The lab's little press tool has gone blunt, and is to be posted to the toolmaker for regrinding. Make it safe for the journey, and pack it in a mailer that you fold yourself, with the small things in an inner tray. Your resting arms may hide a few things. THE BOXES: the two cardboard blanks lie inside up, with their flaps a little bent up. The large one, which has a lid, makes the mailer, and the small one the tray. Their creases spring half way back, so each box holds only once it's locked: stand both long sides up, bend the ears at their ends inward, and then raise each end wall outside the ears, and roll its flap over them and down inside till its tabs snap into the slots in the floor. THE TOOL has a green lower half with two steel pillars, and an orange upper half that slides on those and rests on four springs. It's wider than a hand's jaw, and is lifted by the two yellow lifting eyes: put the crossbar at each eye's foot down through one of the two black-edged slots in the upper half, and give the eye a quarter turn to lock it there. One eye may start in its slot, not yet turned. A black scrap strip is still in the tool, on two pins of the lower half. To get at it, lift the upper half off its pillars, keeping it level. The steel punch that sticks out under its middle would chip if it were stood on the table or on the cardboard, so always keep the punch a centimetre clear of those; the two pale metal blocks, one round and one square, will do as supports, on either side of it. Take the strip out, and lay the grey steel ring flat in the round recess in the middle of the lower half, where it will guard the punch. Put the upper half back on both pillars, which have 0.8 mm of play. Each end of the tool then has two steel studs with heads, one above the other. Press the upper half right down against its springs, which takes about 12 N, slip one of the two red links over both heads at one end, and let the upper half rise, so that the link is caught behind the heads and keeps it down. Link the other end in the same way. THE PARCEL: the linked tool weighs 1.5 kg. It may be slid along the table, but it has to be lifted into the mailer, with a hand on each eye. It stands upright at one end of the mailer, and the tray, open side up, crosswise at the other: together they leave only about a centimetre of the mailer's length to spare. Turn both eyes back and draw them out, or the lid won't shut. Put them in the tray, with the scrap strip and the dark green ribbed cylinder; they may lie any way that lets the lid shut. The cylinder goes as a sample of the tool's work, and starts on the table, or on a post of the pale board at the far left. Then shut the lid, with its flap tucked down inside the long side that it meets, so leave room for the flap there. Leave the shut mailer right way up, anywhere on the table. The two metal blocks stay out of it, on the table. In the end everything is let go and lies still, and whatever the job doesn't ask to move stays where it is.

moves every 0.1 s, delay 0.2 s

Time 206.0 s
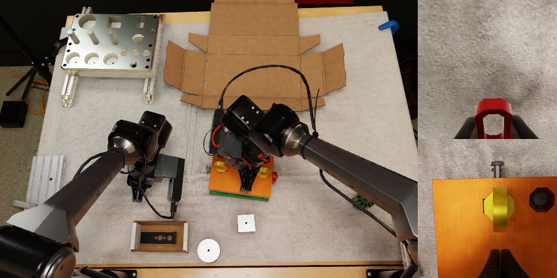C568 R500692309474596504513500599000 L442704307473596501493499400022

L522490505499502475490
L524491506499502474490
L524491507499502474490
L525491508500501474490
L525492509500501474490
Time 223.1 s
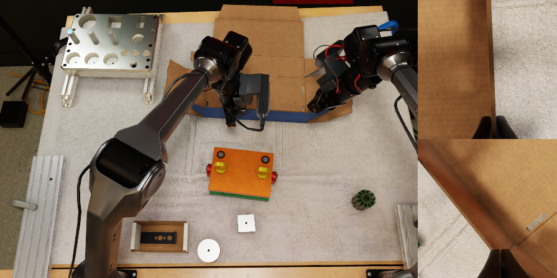C568 R545692343455589504570533564000 L504700346525597497491499400002

R514486473496525499500 L506499463
R514487473496525499500 L506499463500503499499
R515487473496525499500 L505502466
R515488473497525499500 L504506468
R510488484500518499500 L503505479
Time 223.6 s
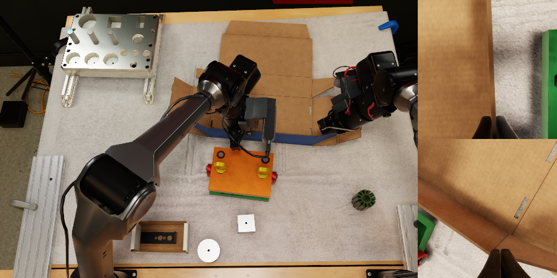C568 R550691328460591506587536533000 L506700331525597496488499401002

R509488486500516499500 L501503488
R509488488501516499500 L499501495
R509489487501516500500 L498501496
R507489493502512500500 L498501496
R506489495502510500500 L498501496
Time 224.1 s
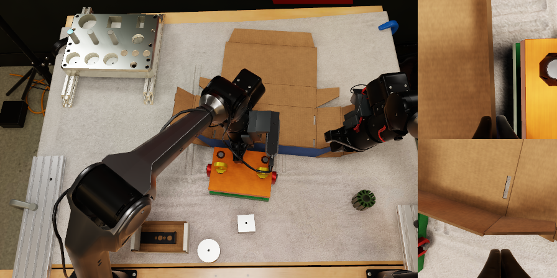C568 R554691318464593507593535509000 L508701325525597496488500401002

R505489496503509500500 L499501497
R505489496503509500500 L499501497
R505490496503508500500 L499501498
R505490497503508500500 L499501498
R505490498503507500500
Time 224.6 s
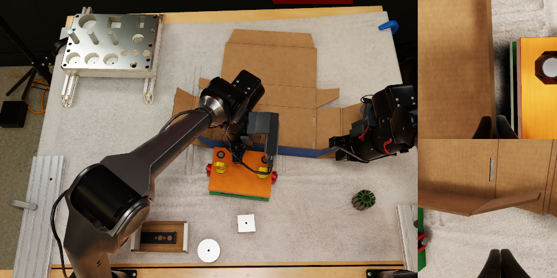C568 R555691313466594509594535496000 L507701325525597497487500401002

R505490498503508500500
R504490499503506500500
R503490501503505500500
R502490503504503500500
R502490504504502500500
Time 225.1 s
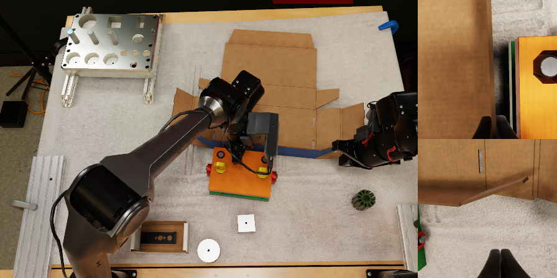C568 R557691310467594510593534488000 L507701325525597497487500401002

R502491504504502500500
R502491504504502500500
R501491504504502500500
R501492504503501500500
R501495503
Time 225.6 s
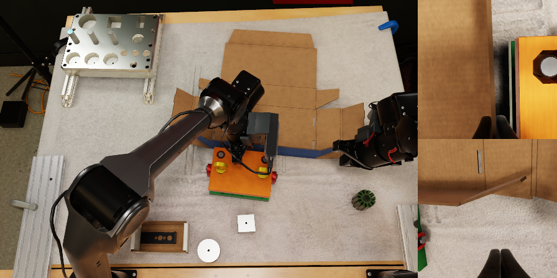C568 R557690310467594511593534487000 L507701325525597497487500401002

R500497503
R500497503
R500497502
R500498502
R500498502
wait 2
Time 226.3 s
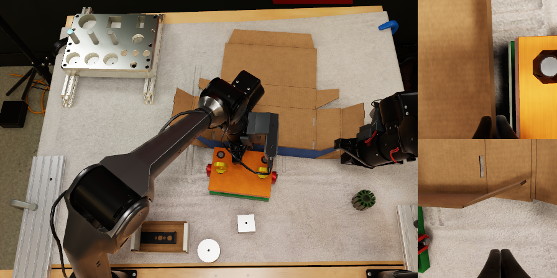C568 R557688311467594513593534487000 L507701325525597497487500401002

hold
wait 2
R497515504
R495528510
R495530509
R497533514
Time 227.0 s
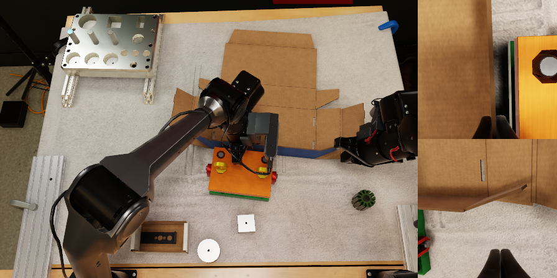C568 R557690313467593514593535487000 L507701325525597496487500401002

R498533519499499500500
R493525529
R487513537
R487503533
R495484530502499501500
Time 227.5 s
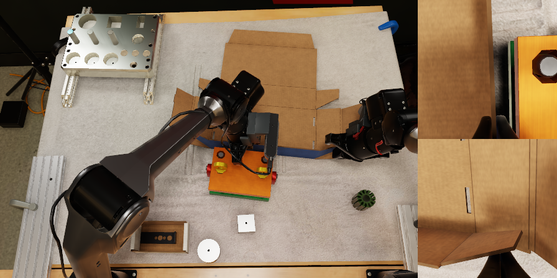C568 R556701321468594512593534487000 L507701325525597496487500401002

R503470527502499502500
R511472530501498506526
R518483532500497509526
R517495526499497510518
R517501526499497511500
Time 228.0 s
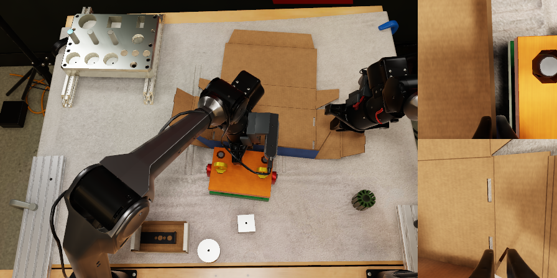C568 R557693335466593516593536489016 L507701325525597496487500401002

R517501528499497512500
R516501527500497512500
R516501528500497512500
R514502527500497512500
R513502526500497511500
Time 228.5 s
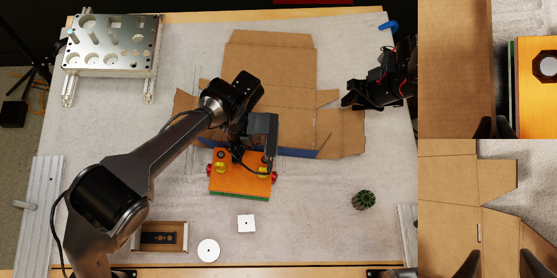C568 R566692347454587515587548491026 L507701325525597496487500401002

R508501517500497509500
R501506511500498507500
R495510508500498505500
R493513507500498505500
R493513507500498504500
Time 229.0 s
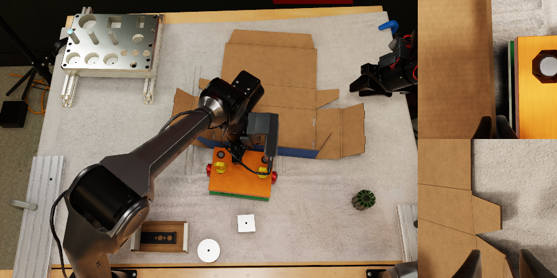C568 R571694356445582514582556493026 L507701325525597496487500401002

R493510507501498504500
R493508507501499504500
R492507507502499504500
R492507507502499504500
R492506507501499503500
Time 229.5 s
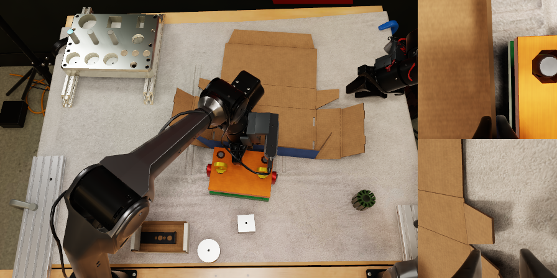C568 R571699358442581513581559493026 L507701325525597496487500401002

R493504505501499503500
R494502503501499503500
R494500502
R494500502
R493500502
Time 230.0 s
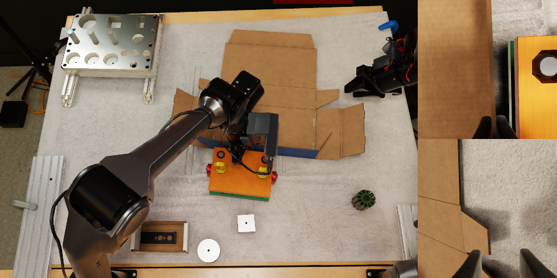C568 R571701360442580513580559493026 L507701325525597496487500401002

R493500502
R495500501
R496500501
R498500500
hold
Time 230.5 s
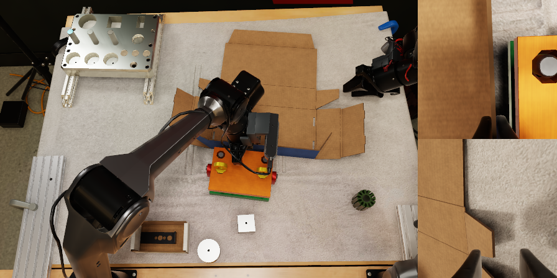C568 R570700360440579514579561494026 L507701325525597496487500401002

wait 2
R494507501
R488513501
R484519502
R482523500
R488518499
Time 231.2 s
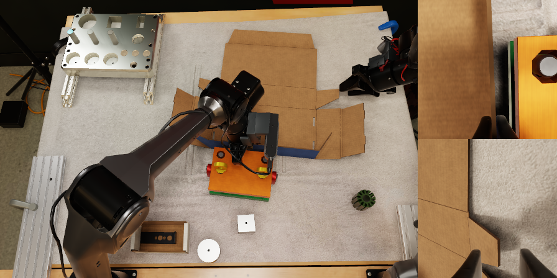C568 R567702361440578515579561495026 L507701325525597496487500401002

R495511498
R500505497
R501503497
R497500497498501498490
R493497497498501496490
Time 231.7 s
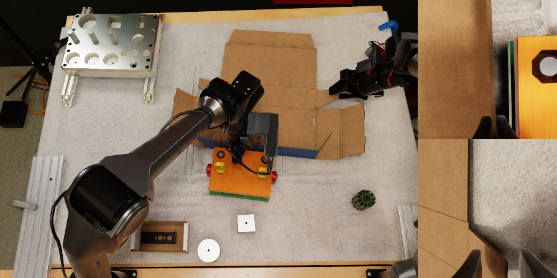C568 R563706362439578514579562496026 L507701325525597496487500401002

R489493498498501493486
R486490499498501490490
R486488499499502487489
R488491499498501484494
R494497498498500486500
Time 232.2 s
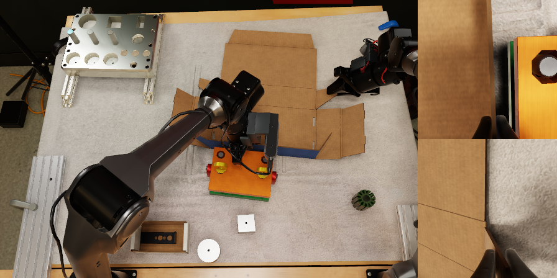C568 R559703362443581514581558493005 L507701325526597496487500401002

R497500498498500492500
R498497495506500493500
R498494493514501492499
R497492491520501490499
R496492491522501490499
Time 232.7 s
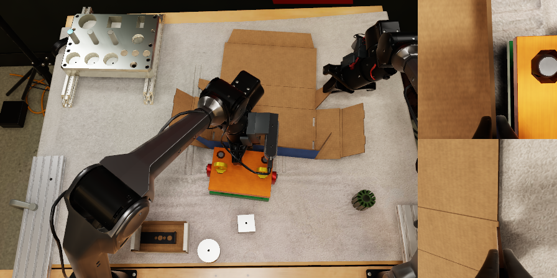C568 R557701362454587517588548494002 L507701324526597496487499401002

R496493491522502490499
R496494491523502490499
R496495490523503490499
R497496489523503490499
R496497489523503491499
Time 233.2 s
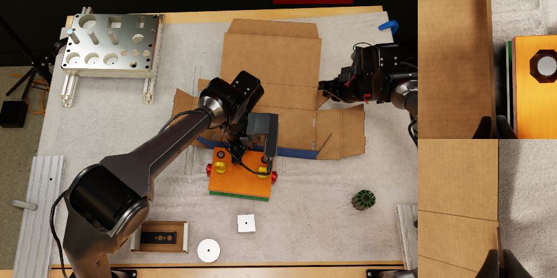C568 R556698358466583544593536504002 L507701324526597496487499401002

R496498489523504491499
R496499489521504492499
R496500491519504493499
R497501492516503494499
R498502492515503495499
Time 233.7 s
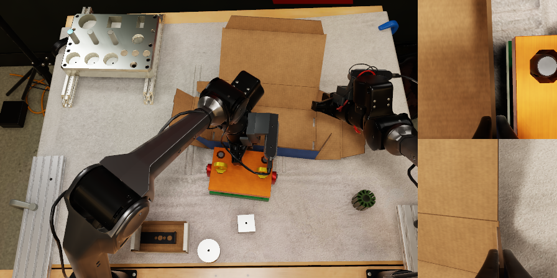C568 R554697354477566571597523510002 L507701324526597496487499401002

R498502492514504495499
R498502491514505495499
R499503493510504496499
R500503496505502498499
R501503498
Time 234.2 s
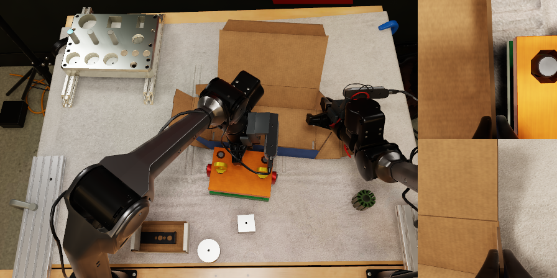C568 R553696352483553583598515510002 L507701324526597496488499401002

R501503499
R501503499
R500503499
R501503499
R501503499
R501502499 L500500501501501500514
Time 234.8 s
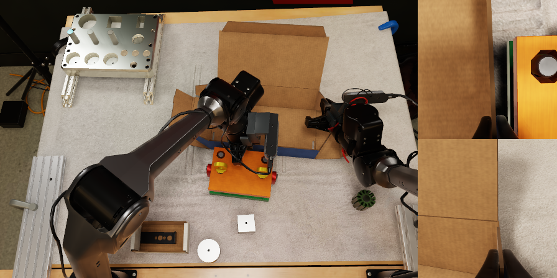C568 R553696351484550585599514510002 L507701324526597496488499401002

R501502499 L501500501501501500512
R501502499 L500500501500501500508
R501502499
R500502499
R500502499
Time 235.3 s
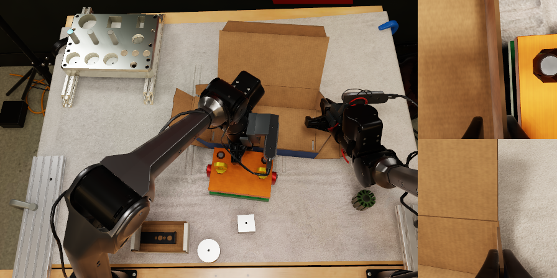C568 R553696351485550585599514510002 L507701325525597497485501401013

R500502499 L499475499
R500502499 L499452498
L495442504497491498521
L492440511497483495521
L484457522495478494511
L475475530494476494500
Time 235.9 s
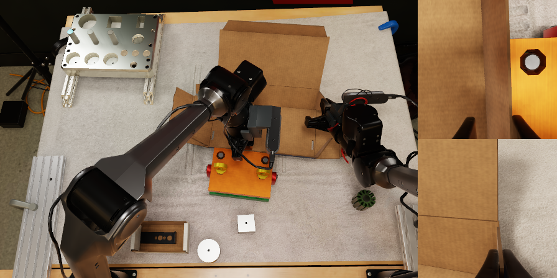C568 R553696351485550585599514509002 L507689325525597494491496400033

L479487524496483496500
L478493525496483496500
L478496528495482496500
L483495523496486496500
L479494526495484496500
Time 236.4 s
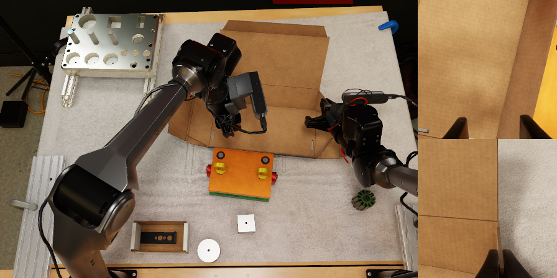C568 R553696351485550585599514509002 L499683334531595496516490402034

L476494530495481496500
L483494523496485496500
L480494526496484496500
L477494529495482496500
L482494523496485496500
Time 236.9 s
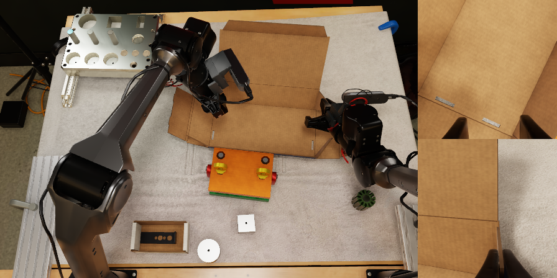C568 R553696351485550585599514509002 L490684345535593496539482410034

L479493525496483496500
L476493529496482495500
L482493524497485496500
L480497525496484496500
L479501525496484496500
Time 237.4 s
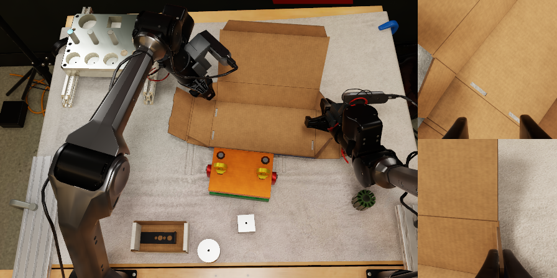C568 R553696351485550585599514509002 L482684354539592498556475421034

L482501522496486496500
L488506516498490497500
L492509511499493498500
L494510509501495498500
L497510507501497498500
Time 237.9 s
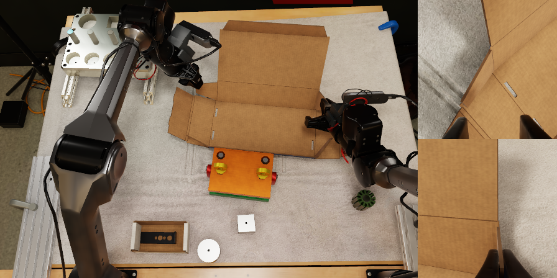C568 R553696351485550585599514509002 L475687362542591500569468434034

L496509506501498498500
L496507506
L496506506501498499500
L496505506502498499500
L496505506501497499500
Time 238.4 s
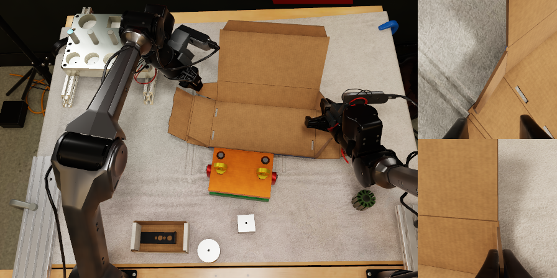C568 R553696351485550585599514509002 L475692363542591500570467437034

L497503506502498499500
L497501505
L497499504
L497497504
L497496504
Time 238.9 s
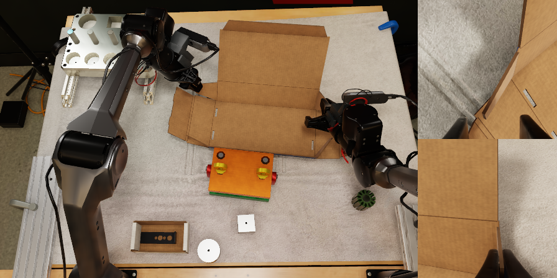C568 R553696351485550585599514509002 L475695363543590501571467438034

L497496504
L498496503
L499497502
L500497500
L500497500
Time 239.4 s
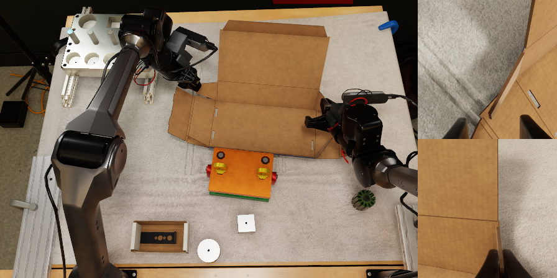C568 R553696351485550585599514509002 L474695364543590502571467438034

L501497500
L500497500
L500497500
hold
hold
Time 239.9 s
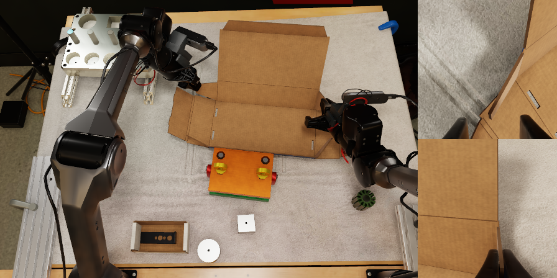C568 R553696351485550585599514509002 L474694364543590502571467438034

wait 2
R501498501 L504508502
R501495503 L508516505499500500500
R501495503 L511524505
R501496502 L513529504498501500500
R501496501 L512522502
R501496501 L508514500
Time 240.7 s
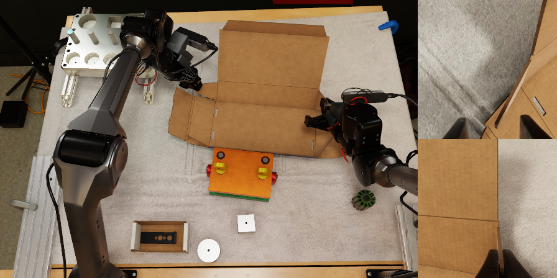C568 R553696352485551585599514509002 L475697366543590503572467438034

R501496501 L505507501
R501496501 L503504501
R501496501 L506501497500499501482
R501496501 L508499493500497502482
R500496501 L511497488500495504481
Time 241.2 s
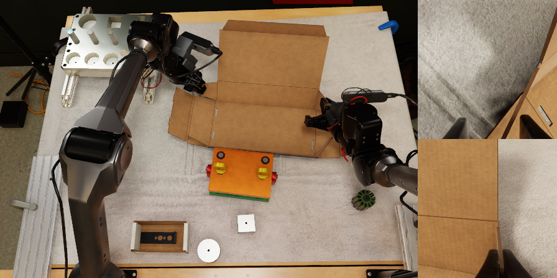C568 R553696352485551585599514509002 L477701366543590502571467438026

R500497501 L511494486501493505490
R500497501 L512495487501490507487
R500498501 L510500492501487508493
L503504497501489508500
R499498501 L500504499501493506500
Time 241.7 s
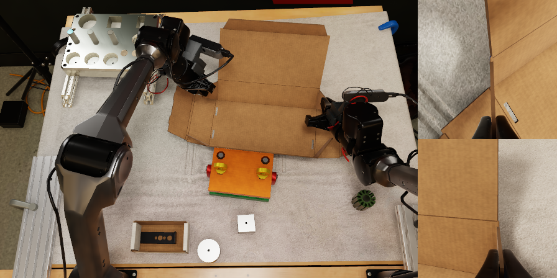C568 R554696352485551585599514509002 L482697360541591504576469443002

L499505500500497504500
R499499497 L498505497500499503499
R498499494 L497505494
R498499492 L497506493
R498501490 L496506491
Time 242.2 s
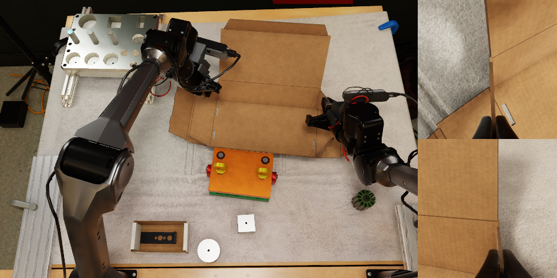C568 R554696352485551585599513509002 L483697360536593508581473448002

R497502489 L496506489
R497502488 L496506488
R497502491 L497506490499500503499
R498502493 L497505493499500503499
R498502496 L497505495499500503499
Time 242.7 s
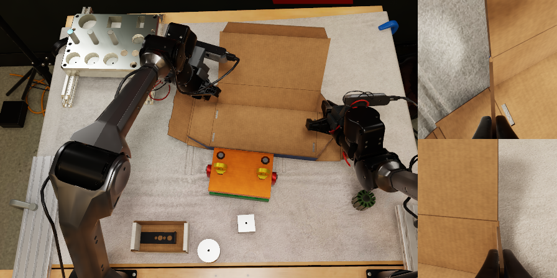C568 R553695349485550585599513510002 L483697357537593509581473449002

R498503496 L497506495499500503499
R498502496 L497505496499500503499
R498502496 L498505496499500503499
R498502497 L498505496
R499502498 L498505496
